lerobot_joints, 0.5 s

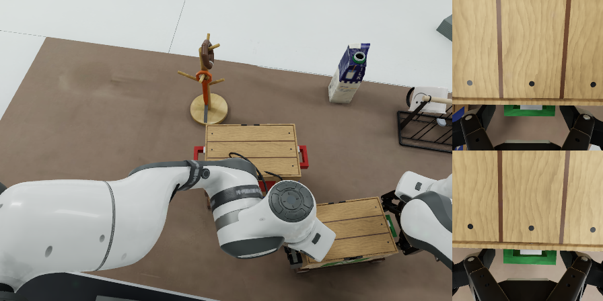R joints 14 -13 -14 -150 9 134 -113, 404 -366 62, -7 17 -98, 94 33 -1, 84. L joints -22 18 -41 -118 14 140 4, 331 -122 66, 5 -16 -99, -95 -32 1, 85. Camera 147 0 880, 44 9 -89, 19 -98 -1
{"right_j1.pos": 14.2, "right_j2.pos": -13.0, "right_j3.pos": -13.9, "right_j4.pos": -149.7, "right_j5.pos": 8.7, "right_j6.pos": 133.8, "right_j7.pos": -113.3, "right_grip.pos": 96, "left_j1.pos": -22.3, "left_j2.pos": 17.8, "left_j3.pos": -40.7, "left_j4.pos": -117.8, "left_j5.pos": 14.3, "left_j6.pos": 140.2, "left_j7.pos": 3.9, "left_grip.pos": 97}

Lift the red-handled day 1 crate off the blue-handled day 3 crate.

{"right_j1.pos": 14.1, "right_j2.pos": -14.2, "right_j3.pos": -13.9, "right_j4.pos": -149.6, "right_j5.pos": 8.5, "right_j6.pos": 133.1, "right_j7.pos": -112.0, "right_grip.pos": 95, "left_j1.pos": -22.2, "left_j2.pos": 17.1, "left_j3.pos": -41.3, "left_j4.pos": -117.9, "left_j5.pos": 14.1, "left_j6.pos": 140.0, "left_j7.pos": 3.8, "left_grip.pos": 96}
